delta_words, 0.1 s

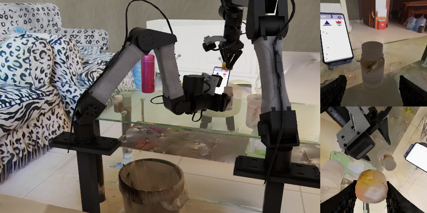R 248 212 1115, -2 98 17, -7 -17 98, 39. L 235 350 1147, 69 9 72, 72 2 -70, 73. Camera 412, 0 32 95, 100 0 0

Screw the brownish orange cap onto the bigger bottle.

R left 1 up 6 tipaway 1 close 39 L away 2 tipaway 0 open 1
